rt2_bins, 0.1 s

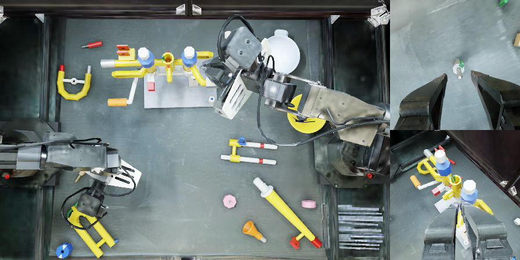R 169 -36 309, 41 73 -54, 84 -53 -7, 0. L -56 190 70, -24 8 -97, 35 94 -1, 32. Camera 1 -5 857, 8 -2 -100, 0 -100 2

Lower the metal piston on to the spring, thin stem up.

0 128 128 128 128 128 128 255 128 128 126 128 128 128 121
